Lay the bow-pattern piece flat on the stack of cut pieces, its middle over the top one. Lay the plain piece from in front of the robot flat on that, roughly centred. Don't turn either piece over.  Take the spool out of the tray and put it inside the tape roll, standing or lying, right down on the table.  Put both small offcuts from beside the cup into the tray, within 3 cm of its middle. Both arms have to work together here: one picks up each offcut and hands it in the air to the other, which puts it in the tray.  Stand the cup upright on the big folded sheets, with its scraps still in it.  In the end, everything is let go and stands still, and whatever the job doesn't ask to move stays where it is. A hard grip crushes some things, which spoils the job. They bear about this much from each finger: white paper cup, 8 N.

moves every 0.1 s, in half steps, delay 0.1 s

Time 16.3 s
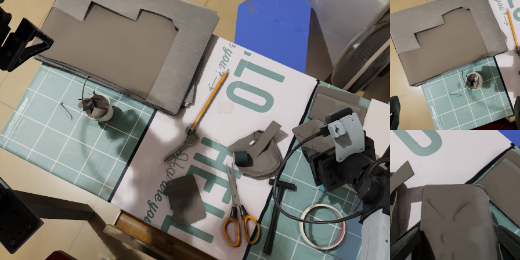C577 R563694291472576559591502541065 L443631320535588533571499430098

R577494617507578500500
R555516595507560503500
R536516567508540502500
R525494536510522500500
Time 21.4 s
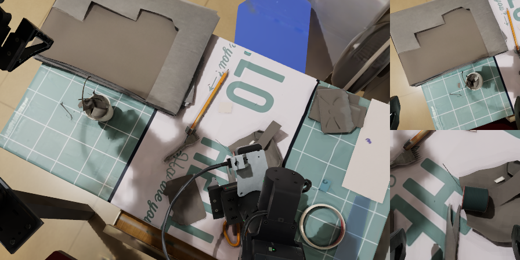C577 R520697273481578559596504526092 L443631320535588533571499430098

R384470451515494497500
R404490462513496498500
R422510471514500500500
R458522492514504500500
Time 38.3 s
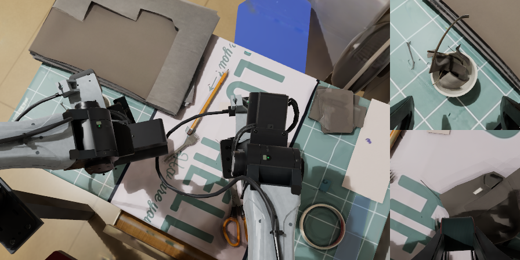C577 R525690285497596527600500510023 L456687302479582553593500538074

R573472419
R588484416
R589484428
R583482437507494500500
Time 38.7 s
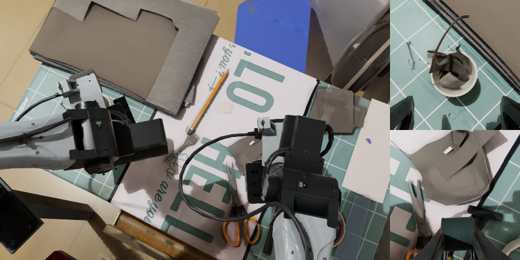C577 R537688271498598522600500507023 L456687302479582553593500538074

R578480440510492500500
R578480437510490500500
R579482434510490500500
R579484434510490500500
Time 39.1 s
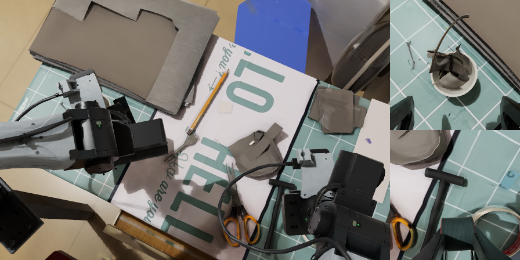C577 R551689259498598522600501505023 L456687302479582553593500538074

R559508452510488500500
R541532467509488499500
R515542490507488500500
R503540505510490500500
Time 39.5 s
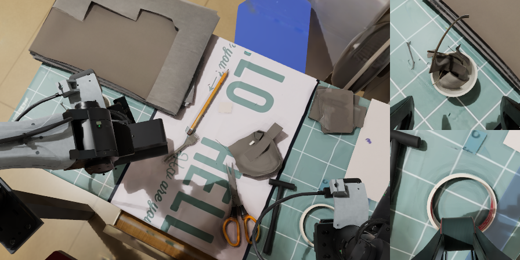C577 R562693248498598522600500505023 L456687302479582553593500538074

R500518517510492500500
R500508517508494502500
R497502514506494501500
R495502511504494502500
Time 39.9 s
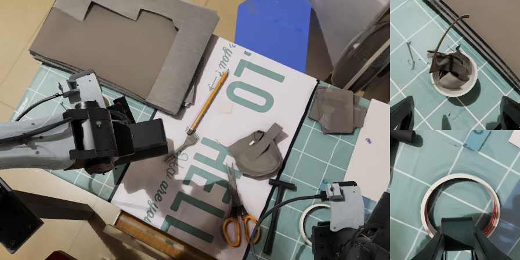C577 R563696249499597524600499507023 L456687302479582553593500538074

R493504507502494503500
R493504504502496503500
R495504503
R496504501
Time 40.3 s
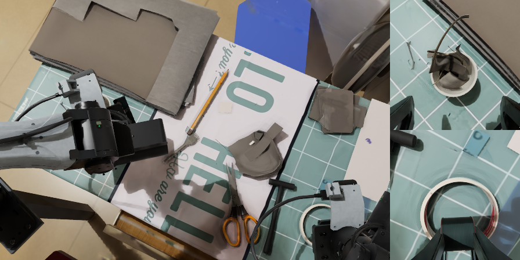C577 R563696250499597526600499509023 L456687302479582553593500538074

R496504501
R497506499
R499506498
R501504497
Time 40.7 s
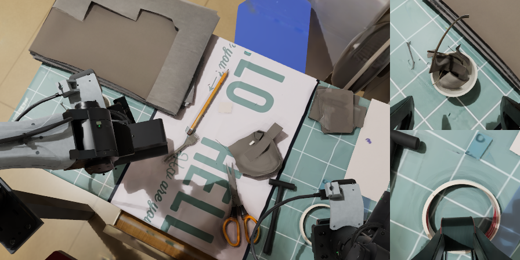C577 R562696250498596526600500509023 L456687302479582553593500538074

hold
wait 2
R503516501 L495514511500498500500
R507532503 L489526520500496500500
R507540503 L483540528
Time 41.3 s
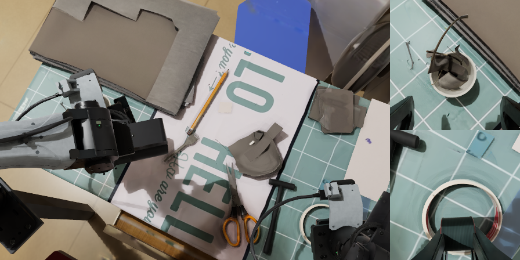C577 R562698250498596526600500510023 L457688303479582553592499539074

R507540503 L479552529
R506522505 L483554528
R507506507 L490550528
R507498507 L495542525501504502490
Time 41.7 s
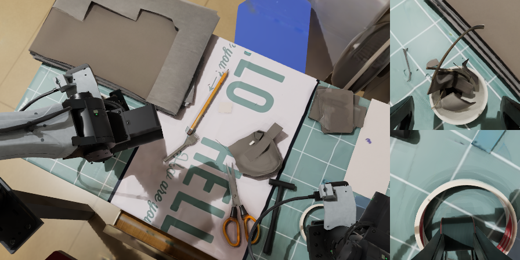C577 R562704250497597525600501510023 L453694307477582552591499542074

R505498504 L495534521501506502490
R504498502 L496524512501506502494
L496514508
L498508504
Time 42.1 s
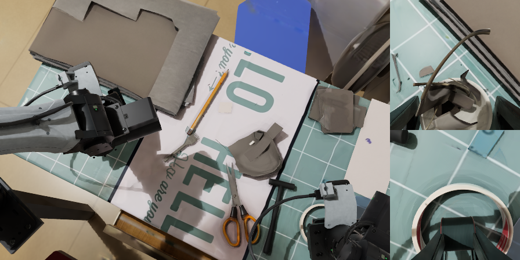C577 R563704251498597526600500510023 L453698310478582552591498541064

L494508502
L491508501
L491508501499502506500
L491506501
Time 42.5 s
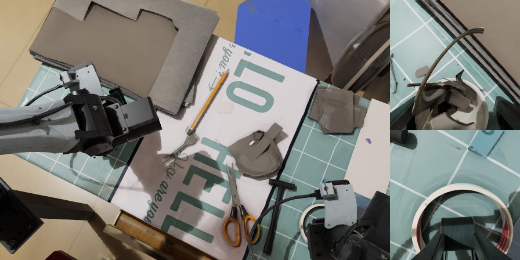C577 R563704251498597526600500510023 L453699310479582553592498540064

L494504502
L496502501
hold
hold
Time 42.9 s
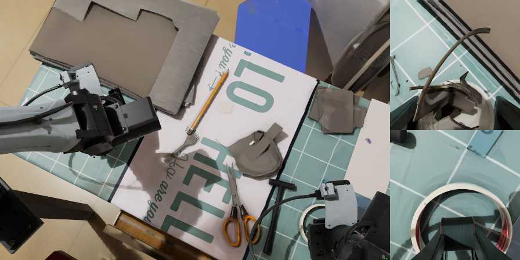C577 R563704250498597526600500510023 L453699310478582552592500540064

hold
hold
R500498500500500500516 L498500501501500502487
R500498500500500500516 L498500501500500500487
R500498500500500500510 L500498500500500500493
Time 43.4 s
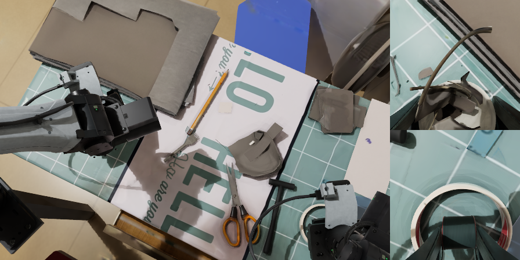C577 R563704250498597526600500510033 L452700310478582552592500540055

L500498500
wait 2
R500464500
R500428500
R500396500
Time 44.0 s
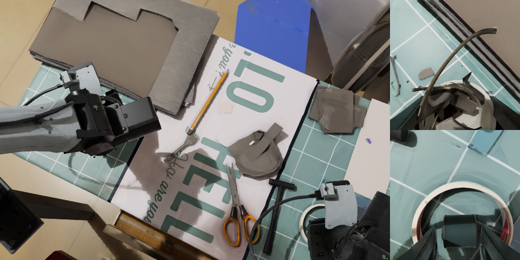C577 R563703250497597525600501510038 L452700310478582552592500540053

R500374500
R497400492
R495436489
R492472484
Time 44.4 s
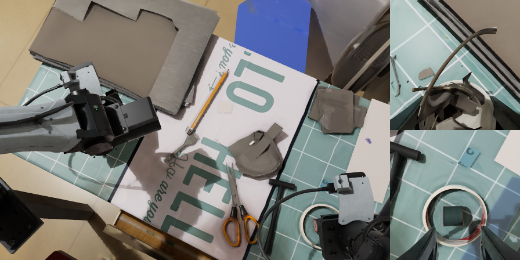C577 R564689252499596527600499510038 L452700310478582552592500540053

R492486488
R497484495
R499484498
R500482500
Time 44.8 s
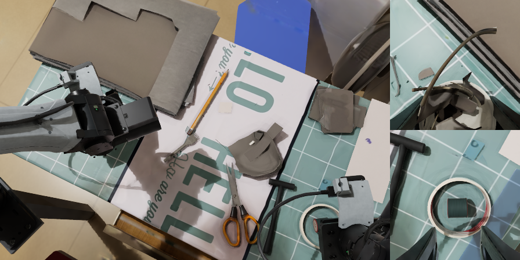C577 R563688250497597524600501510038 L452700310478582552592500540053

R499482503
R502484503
R502488503
R501496504
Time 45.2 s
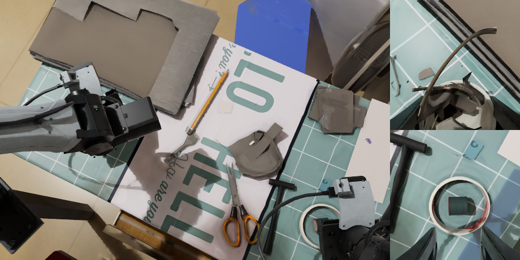C577 R563687250497597525600500510038 L452700310478582552592500540053

hold
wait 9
L500476500
L500450500
L503428501
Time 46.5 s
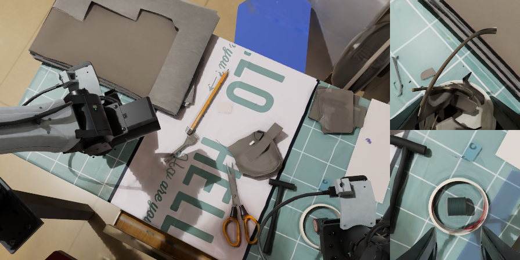C577 R563686250498597526600500510038 L452698310477582552592501540053

L507416503
L500418500
L493424497
L491450530499500506500
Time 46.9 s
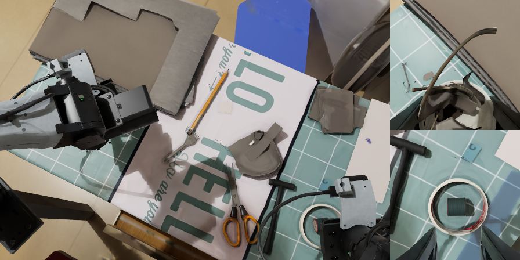C577 R563686250498596526600500510038 L454686310480582553592497540053

L492476563
L494496598
L507504616
L523508630501508502500
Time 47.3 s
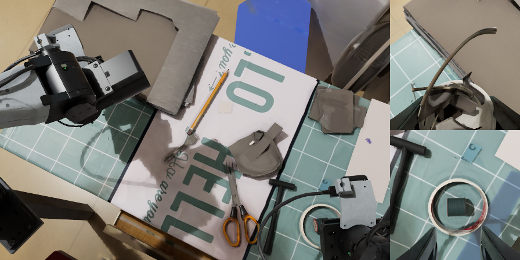C577 R563686250498596526600500510038 L449681320475582551590500543053

L531510634502510499500
L533510634502512496500
L533508634503512493500
L534520617503512493500
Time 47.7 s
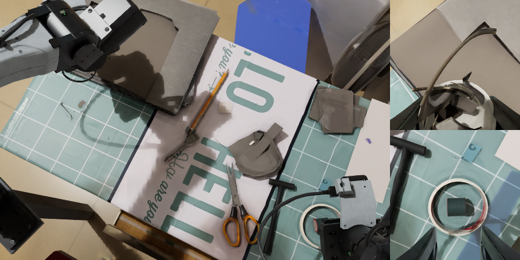C577 R563686250498596526600500510038 L449681340473582551590502544053

L535534605501510494500
L533546570501510494500
L532550544500508493500
L530536526502508492500
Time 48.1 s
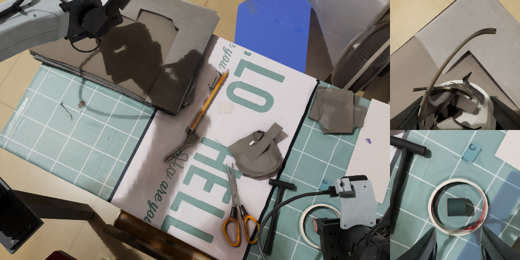C577 R563686250498596526600500510038 L449686354473582551591504542053

L527526518502506492500
L521524513501504494500
L517524508
L514524507
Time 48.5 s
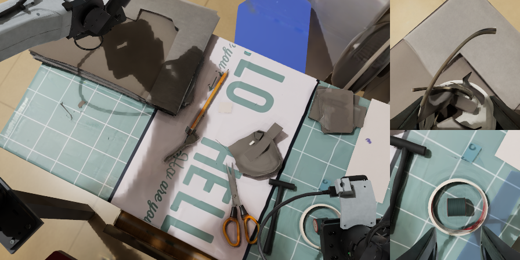C577 R563686250498596526600500510038 L451686355475581553592502540053

L514526507
L513522505
L509514503
L506504501
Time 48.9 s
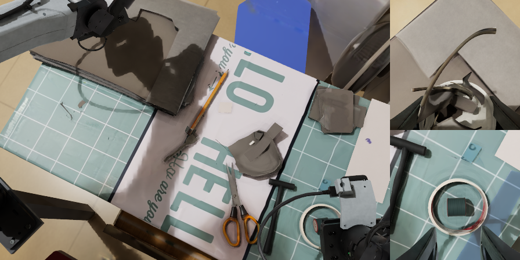C577 R563686250498596526600500510038 L452689356476582552592501540053

L503498501
hold
hold
hold
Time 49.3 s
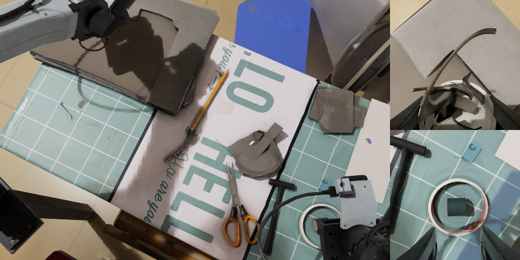C577 R563686250498596526600500510038 L453690356477582552592500540053

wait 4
L500508500
L500516500
L500522500
L501524502
L502518503
L502514503
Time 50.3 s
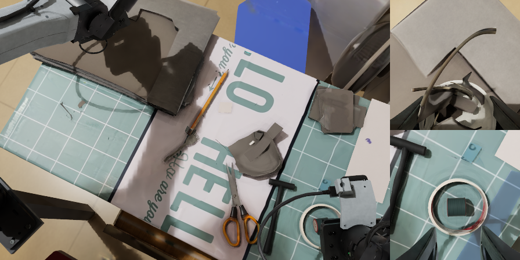C577 R563686250498596526600500510038 L452692356477582552592500540053

L502510503502500499521
L504508502500500500521
L501508502500500500512
L502506503
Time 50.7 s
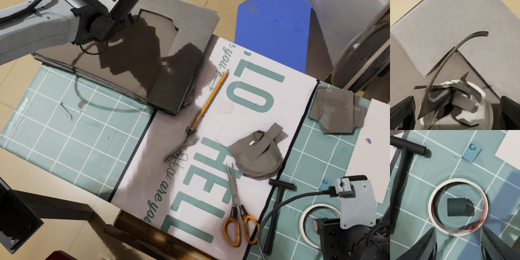C577 R563686250498597526600500510038 L452693356477582553592500540072

L502506503
L503504501
L509474482
L517442464
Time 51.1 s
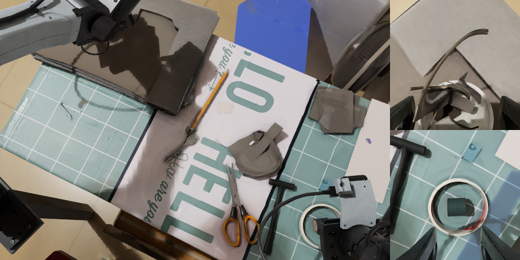C577 R563686250498597526600500510038 L452693356477582552592500540073

L521414449
L526386442
L521370442507494496500
L511372442506492498500
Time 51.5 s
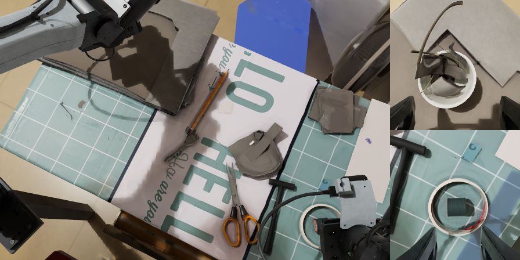C577 R563686250498597526600500510038 L458686349479583551593501537073

L479428430492486496460
L450480416477482491460
L425524396463478484472
L418546384454476478493
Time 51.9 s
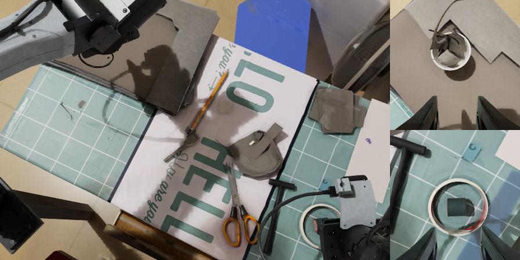C577 R563686250498597526600500510038 L458677339480586548592499539032

L423552380450476473500
L433552381450476469500
L442556380450476466500
L447558383450474466500
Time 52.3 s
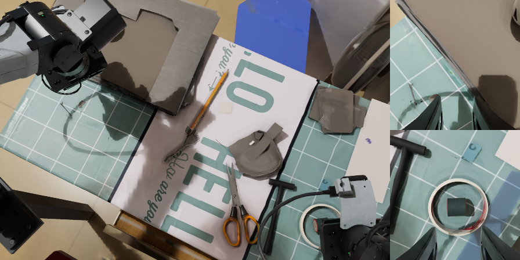C577 R563686250498597526600500510038 L444688322485596522587503549028

L466564407460478469500
L483568432472484473500
L501560463485490479500
L510550483496494483500
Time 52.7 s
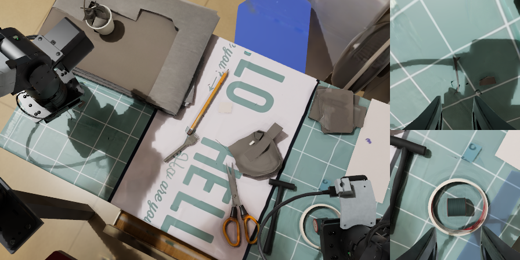C577 R563686250498597526600500510038 L436700307493600500582506557028

L516524502501496487500
L511512505502496492500
L507502503499496496500
hold
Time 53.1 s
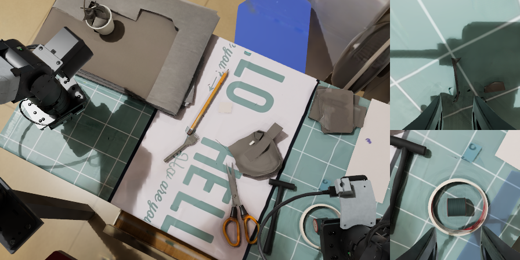C577 R563686250498597526600500510038 L437705306498600500582502557028

L497498495
L497498495
L496498493
L497498495
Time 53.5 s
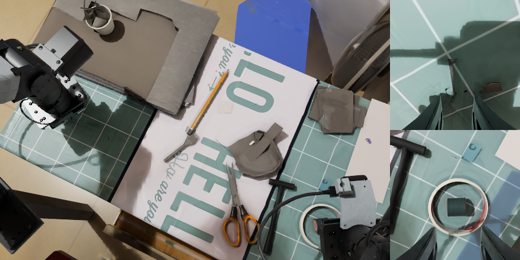C577 R563686250498597526600500510038 L438705307499600500582501558028

L497498495
L497498495
L497498495
L498498497
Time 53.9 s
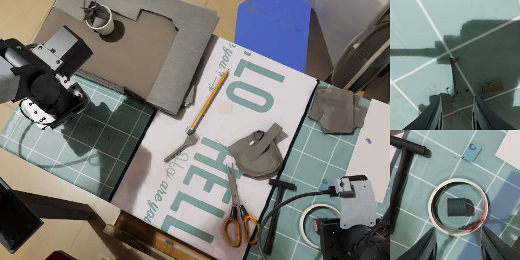C577 R563686250498597526600500510038 L437705306499600499581501558028

hold
hold
hold
hold
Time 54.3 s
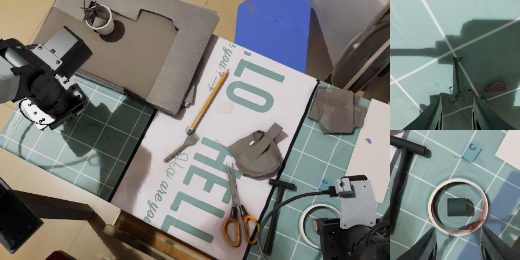C577 R563686250498597526600500510038 L437705306499600498581502559028

L500504500
L500510500
L500520500
L502526503
L506522508503500498495
L506516508503500498495
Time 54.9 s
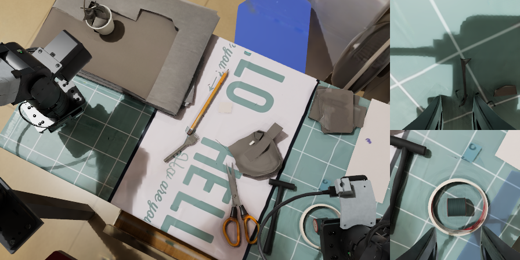C577 R563686250498597526600500510038 L436707305498600498581503559027

L506512508502500499495
L504512507502500499495
L503512505502500499495
L501512504501500502495
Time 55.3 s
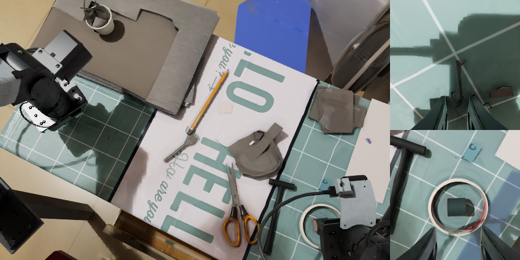C577 R563686250498597526600500510038 L437707305500600499581501559019

L499512503501500502495
L499512503501500502495
L498512501499500503495
L496512501499500503495
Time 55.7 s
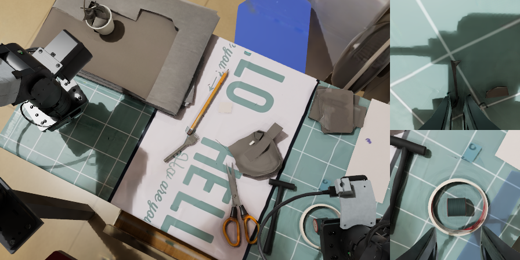C577 R563686250498597526600500510038 L438707306501600499581500559013

L496512501499500503495
L496512501499500503495
L496512498499500503495
L496512498499500503495
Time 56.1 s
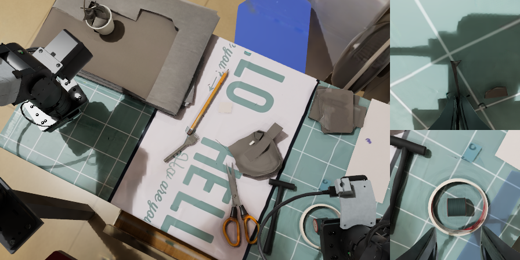C577 R563686250498597526600500510038 L438707306501600499581500559005

L496512498
L496512498
L496490498508520497509
L497466499515540490500
L500440500525562483500
L508418504533576478500
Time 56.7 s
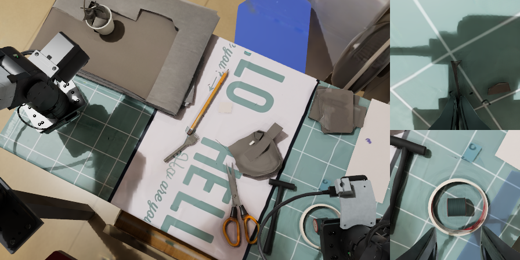C577 R563686250498597526600500510038 L437706306503600503585496552005

L521414503536584475500
L529424493534588479500
L546440483536588482500
L560448478540588485500
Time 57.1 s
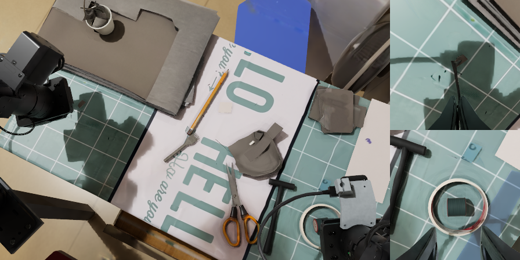C577 R563686250498597526600500510038 L440693307520596518596477516005

R482486510503514515500 L577454474546588483500
R466472521504528531500 L592452483550586478500
R448454533507544546500 L600452487552584474500
R436440544511556555500 L605448491554584473500
